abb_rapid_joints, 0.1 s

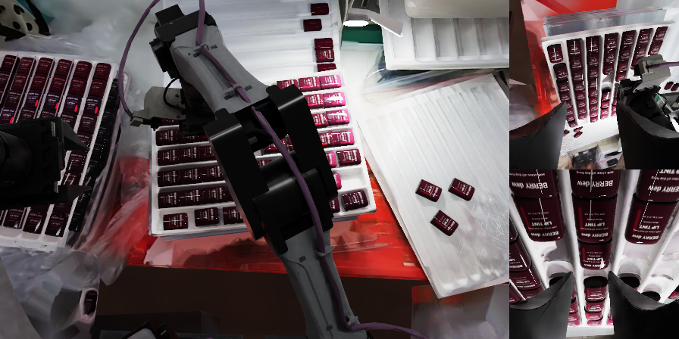R joints 29 133 110 -67 0 -70, 399 51 132, 0 -1 -100, 99 15 0, 34. L joints 34 78 80 -78 6 -64, 236 231 314, 26 5 -96, 96 12 27, 49. Camera 42 -24 800, 37 5 -93, 3 -100 -4
T_ROB_R: MoveAbsJ [29.1,133.1,110.2,-67.1,0.3,-69.5], vmax, fine, tool0;
T_ROB_R: g_MoveTo 33.8;
T_ROB_L: MoveAbsJ [34.3,77.8,80.2,-77.9,5.8,-64.1], vmax, fine, tool0;
T_ROB_L: g_MoveTo 48.9;

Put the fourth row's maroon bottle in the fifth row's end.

T_ROB_R: MoveAbsJ [29.3,133.2,112.1,-67.6,-0.4,-68.8], vmax, fine, tool0;
T_ROB_L: g_MoveTo 49.1;
